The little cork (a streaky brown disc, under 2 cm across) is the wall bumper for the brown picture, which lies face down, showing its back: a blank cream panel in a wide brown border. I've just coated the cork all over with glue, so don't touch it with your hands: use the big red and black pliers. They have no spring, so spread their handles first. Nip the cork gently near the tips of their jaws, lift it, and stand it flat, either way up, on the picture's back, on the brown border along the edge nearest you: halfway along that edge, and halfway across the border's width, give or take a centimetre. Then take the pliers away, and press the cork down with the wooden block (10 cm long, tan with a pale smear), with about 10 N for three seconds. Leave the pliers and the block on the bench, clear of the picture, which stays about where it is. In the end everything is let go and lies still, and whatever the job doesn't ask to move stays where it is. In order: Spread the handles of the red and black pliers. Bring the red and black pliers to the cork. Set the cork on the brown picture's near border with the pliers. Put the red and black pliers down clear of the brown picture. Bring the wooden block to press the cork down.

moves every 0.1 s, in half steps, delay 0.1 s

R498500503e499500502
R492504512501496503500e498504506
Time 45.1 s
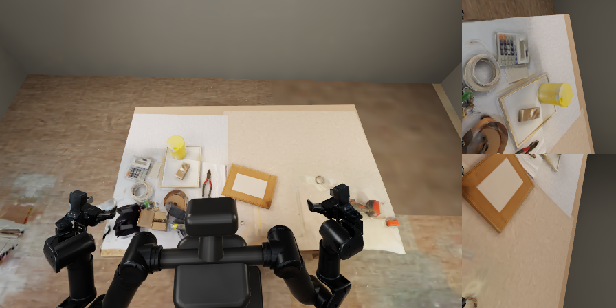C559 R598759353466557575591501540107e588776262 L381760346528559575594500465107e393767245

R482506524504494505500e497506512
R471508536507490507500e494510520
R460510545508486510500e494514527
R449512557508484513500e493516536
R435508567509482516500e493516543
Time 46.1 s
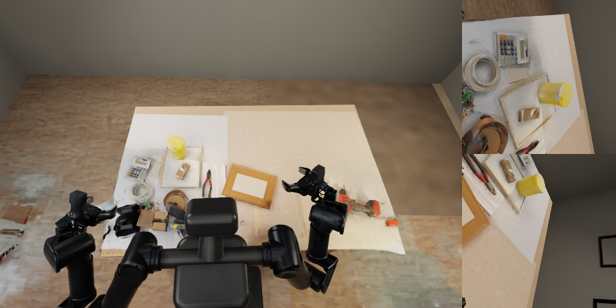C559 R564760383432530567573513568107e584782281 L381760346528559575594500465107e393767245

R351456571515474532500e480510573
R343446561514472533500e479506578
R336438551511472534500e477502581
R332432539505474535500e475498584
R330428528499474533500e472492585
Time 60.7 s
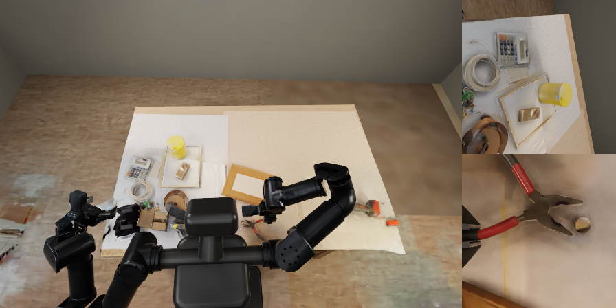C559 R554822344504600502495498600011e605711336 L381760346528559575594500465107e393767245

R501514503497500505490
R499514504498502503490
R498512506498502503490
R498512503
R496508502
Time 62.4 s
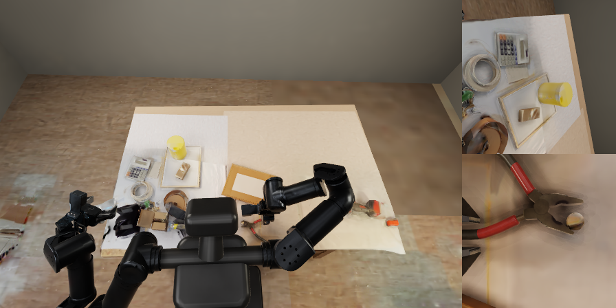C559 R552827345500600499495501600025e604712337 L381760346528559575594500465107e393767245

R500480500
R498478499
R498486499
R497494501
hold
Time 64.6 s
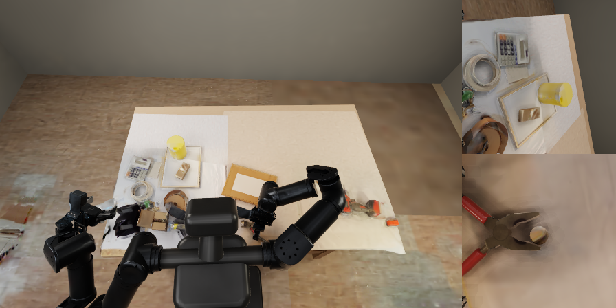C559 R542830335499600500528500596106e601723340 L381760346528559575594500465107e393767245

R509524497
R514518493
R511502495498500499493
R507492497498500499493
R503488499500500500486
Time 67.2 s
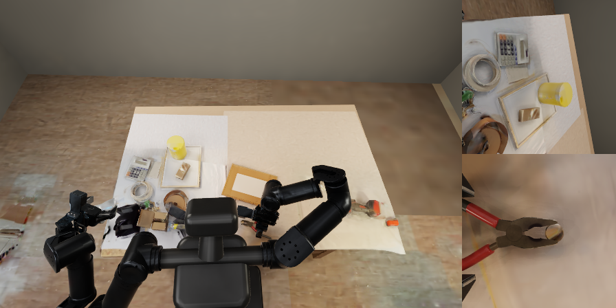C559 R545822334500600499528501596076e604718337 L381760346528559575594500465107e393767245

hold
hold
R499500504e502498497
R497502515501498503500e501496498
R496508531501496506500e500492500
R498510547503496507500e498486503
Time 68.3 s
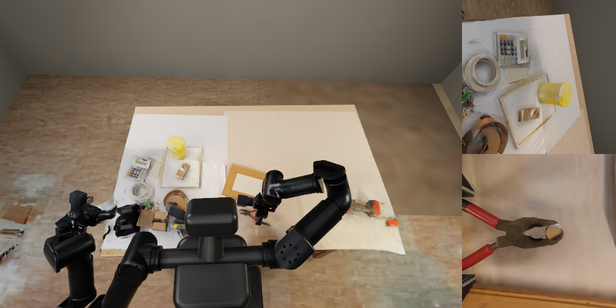C559 R545824353493600500516501599076e602713339 L381760346528559575594500465107e393767245

R519490576504482498500e491476506
R525486570501482496500e491476506
R527482564500482493500e491478506
R529480558501484491500e492480504
R522482546500488493500e492482504
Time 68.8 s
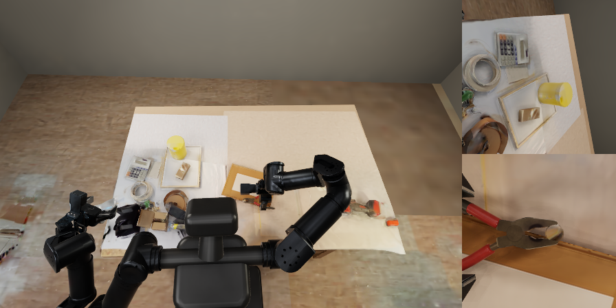C559 R550821369497600499498501600076e600708341 L381760346528559575594500465107e393767245

R520486535500490493500e495486504
R514490522501494496500e497492501
R506496509e500496500
R502498504
hold
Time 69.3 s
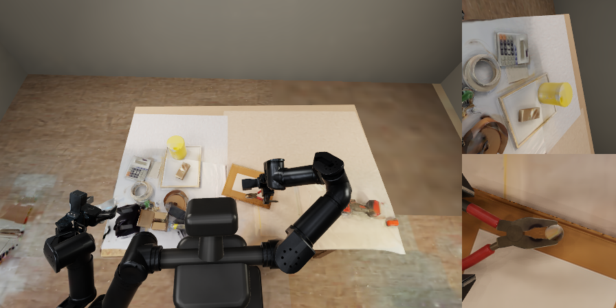C559 R553819374500600499494501600076e599706341 L381760346528559575594500465107e393767245

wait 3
R501506503
R502512504
R502516501
R500512500
R500512500
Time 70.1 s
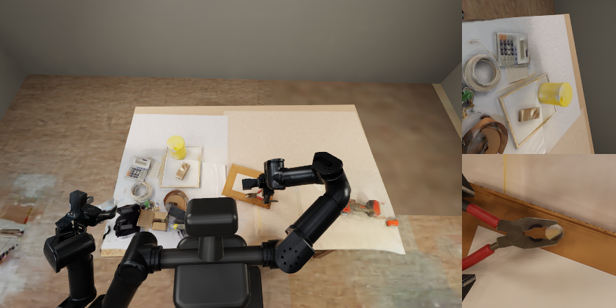C559 R553821375500600499494501600076e599706342 L381760346528559575594500465107e393767245

R500512500
R500512500
R500512500
R500510500
R500508500
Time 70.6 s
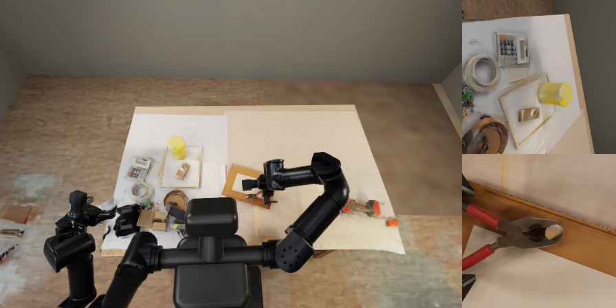C559 R553823375500600499494501600076e598708342 L381760346528559575594500465107e393767245

R500506500
R500508500
R500508500
R500506500
R500504500500500500515
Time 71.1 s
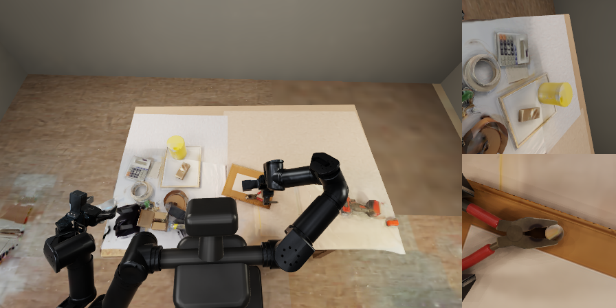C559 R554824375500600499494501600076e598709343 L381760346528559575594500465107e393767245

R500502500500500500515
R500502500500500500511
hold
hold
hold
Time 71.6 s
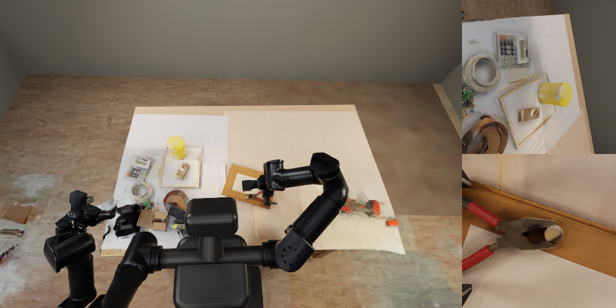C559 R554825375500600499494501600091e598709343 L381760346528559575594500465107e393767245

hold
R500490500
R500480500
R500484500
R500494500
R501498496
R501498496
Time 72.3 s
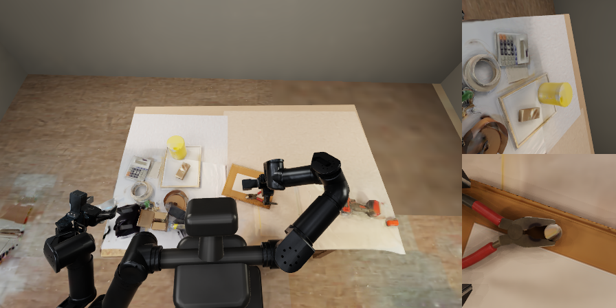C559 R553823375500600500494500600091e598707342 L381760346528559575594500465107e393767245

hold
R504496505500496500484
R507492514500492500484
R513490521500492500473
R515488524500492500481
R515490524501492498473
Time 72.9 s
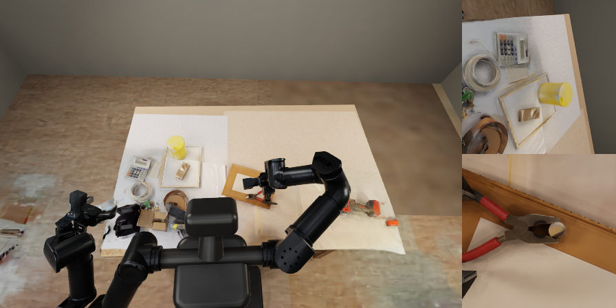C559 R555821377500600499488501599066e598706342 L381760346528559575594500465107e393767245

R515490524501494498481
R512494522500494500475
R510498521500492500484
R508510513501496498482
R506518509501498498489
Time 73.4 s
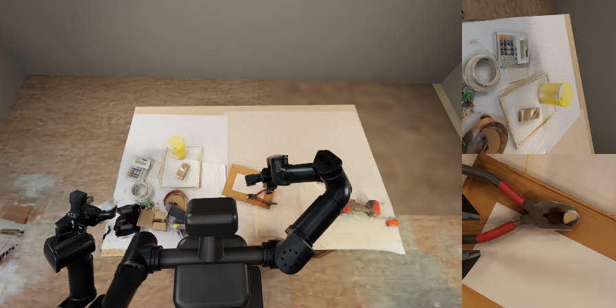C559 R557820383500600499482501598029e598705342 L381760346528559575594500465107e393767245

R503516502500498500494
R503510499500500500494
R501506498500500500494
R502502501500500500490
R503502502500500500493
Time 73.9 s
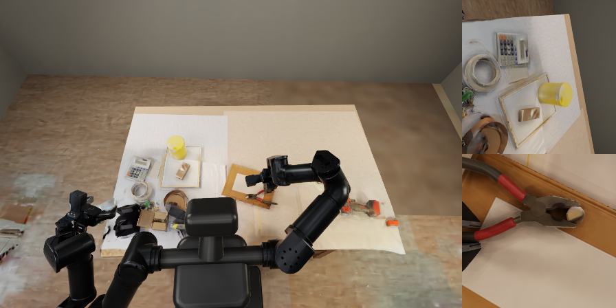C559 R558822383500600499481501598016e598706342 L381760346528559575594500465107e393767245

R506502502500500500493
R509502501
R509500504500496500489
R509500504501494498489
R511500505501494498490
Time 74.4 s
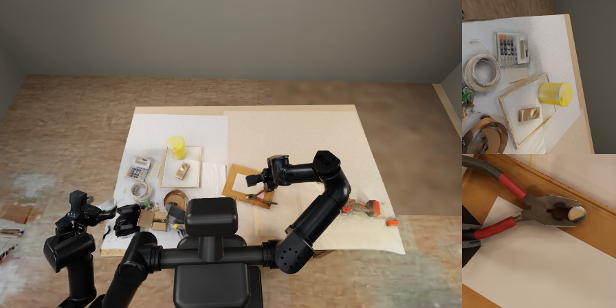C559 R558822384499600499478500598011e598706342 L381760346528559575594500465107e393767245

R510500507500492500490
R513490506
R518480505501496498490
R513472506
R505470503
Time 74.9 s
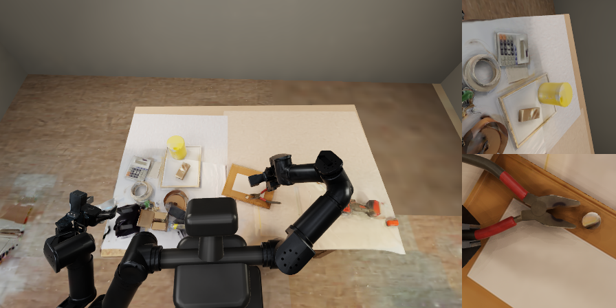C559 R562819385501600499473501596011e600704341 L381760346528559575594500465107e393767245

R501480503
R501492503
hold
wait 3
R503498509500502500490e499502502
R513498531501510498490e498510503
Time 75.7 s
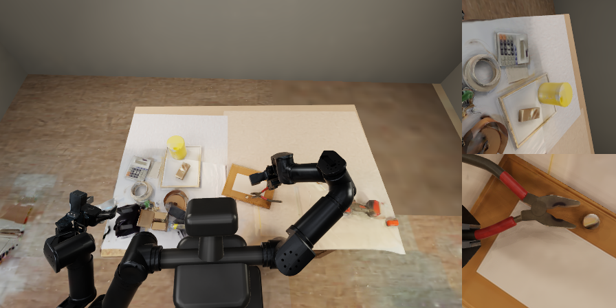C559 R562817385500600500473500596011e600703339 L381760346528559575594500465107e393767245

R529500561504520498490e497524508
R543502580504528498490e496534509
R559502588504536498490e496544509
R573504588506542499490e497550508
R586508577503548499490e498554506
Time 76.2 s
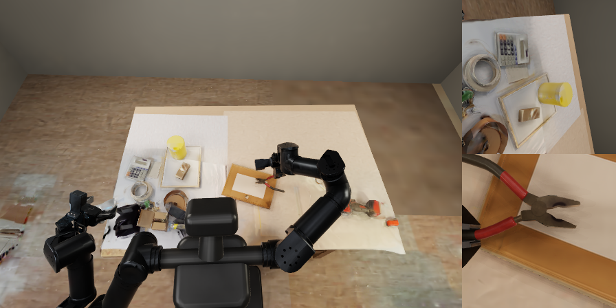C559 R572816403503600503496497600011e600709341 L381760346528559575594500465107e393767245

R595510559499552502490e498554503
R599514540499552504490e500552500
R598518520497548505490e501548496
R586518505494542506490e499542497
R567518497497534505490e499532497
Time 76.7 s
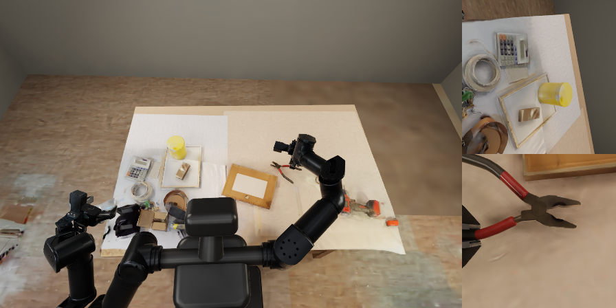C559 R598818415501600500541500591011e599721341 L381760346528559575594500465107e393767245

R541512496498520503490e499518497
R515506496499508502490e501508498
hold
hold
hold
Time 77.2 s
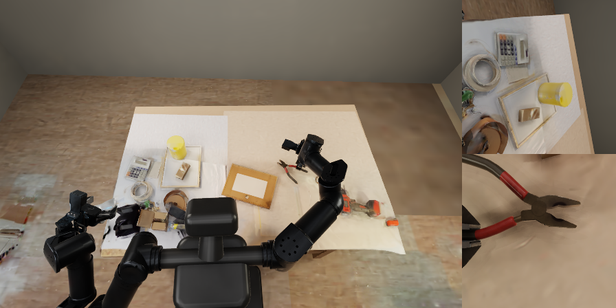C559 R604819415500600499549501587011e599725341 L381760346528559575594500465107e393767245

hold
R500510500
R500518500
R500522500
R498522499
R498522499
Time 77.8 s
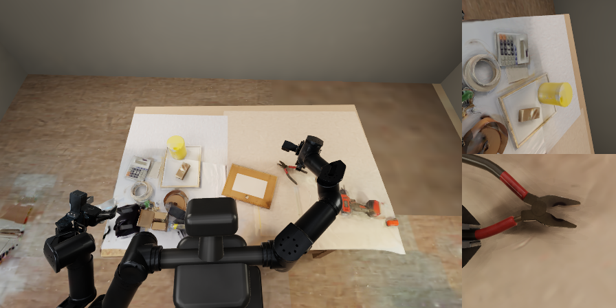C559 R604822415500600500549500587011e599726342 L381760346528559575594500465107e393767245

R498522499
R499516502
R499512502
R499506502500500500518
R499502502500500500518
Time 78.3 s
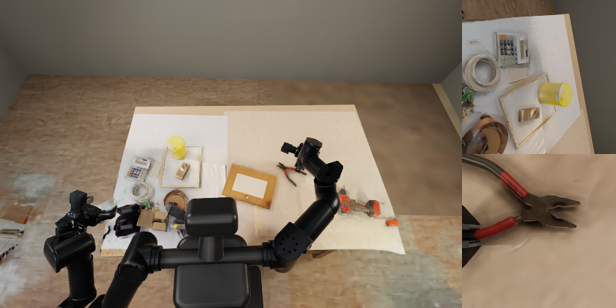C559 R604826415500600499549501587013e597729342 L381760346528559575594500465107e393767245

R498502499500500500514
hold
hold
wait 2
R500490500
R500478500
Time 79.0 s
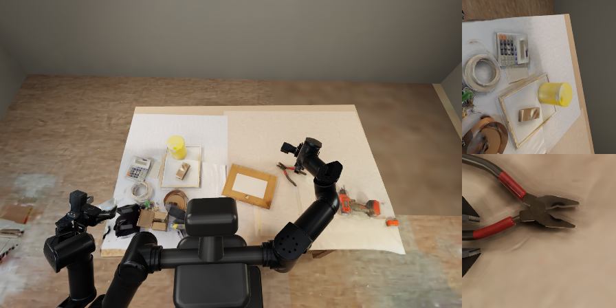C559 R603826414500600499549501587027e597728342 L381760346528559575594500465107e393767245

R501468503500500500509
R502468501500500500509
R502468501500500500518
R502468501500498500514
R501468503501498498520
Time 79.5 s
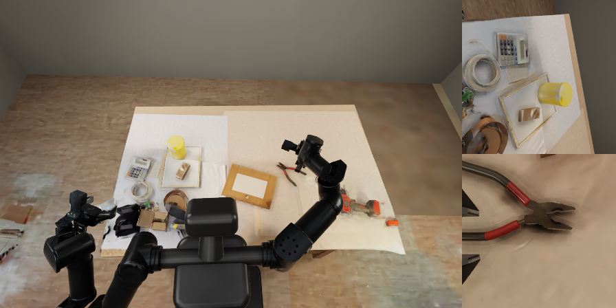C559 R603819414499600499549501587046e599725341 L381760346528559575594500465107e393767245

R501470503501500498513
R501480503500500500508
R502492501
hold
hold
